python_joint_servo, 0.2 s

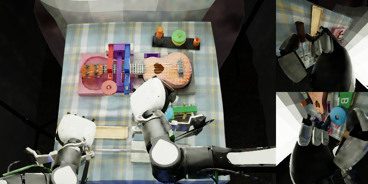R joints -12 -79 34 -75 -75 -5, 366 -52 128, 0 -1 -100, -96 -29 0, 42, tips 40 108 71, 45 44 84, 26 79 3, 39 82 -12, 57 74 -22. L joints 43 -54 24 91 64 -35, 285 187 28, -20 -4 -98, 98 -5 -19, 16, tips 24 -93 79, 24 -53 84, 19 -76 14, 35 -76 4, 52 -75 -7. Camera 151 -9 869, 34 3 -94, 1 -100 -3
right.servo_j([-0.205, -1.379, 0.586, -1.303, -1.310, -0.090])
right.gripper.move(0.042)
right.move_thumb(0.040, 0.108, 0.071)
right.move_index(0.045, 0.044, 0.084)
right.move_middle(0.026, 0.079, 0.003)
right.move_ring(0.039, 0.082, -0.012)
right.move_little(0.057, 0.074, -0.022)
left.servo_j([0.750, -0.934, 0.420, 1.585, 1.115, -0.605])
left.gripper.move(0.016)
left.move_thumb(0.024, -0.093, 0.079)
left.move_index(0.024, -0.053, 0.084)
left.move_middle(0.019, -0.076, 0.014)
left.move_ring(0.035, -0.076, 0.004)
left.move_little(0.052, -0.075, -0.007)

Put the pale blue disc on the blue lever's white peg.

right.servo_j([-0.145, -1.575, 0.837, -1.253, -1.231, -0.188])
right.gripper.move(0.000)
left.servo_j([0.804, -0.859, 0.442, 1.686, 1.063, -0.668])
left.gripper.move(0.000)
left.move_thumb(0.024, -0.094, 0.079)
